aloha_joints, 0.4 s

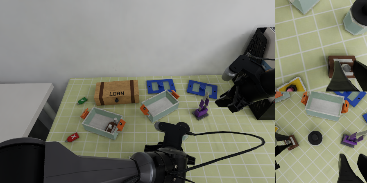R joints 6 77 -61 23 56 -48, 305 -200 202, 36 35 -87, 70 -72 0, 23. L joints -71 109 -63 42 37 -87, 218 -45 45, 49 -14 -86, -28 -96 0, 23. Camera 13 42 567, 67 2 -74, 0 -100 -3
[-1.245, 1.906, -1.093, 0.737, 0.643, -1.515, 0.23, 0.097, 1.349, -1.061, 0.397, 0.969, -0.838, 0.23]

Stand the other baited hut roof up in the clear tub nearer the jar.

[-1.268, 1.785, -1.125, 0.632, 0.768, -1.388, 0.25, 0.097, 1.349, -1.061, 0.397, 0.969, -0.838, 0.25]
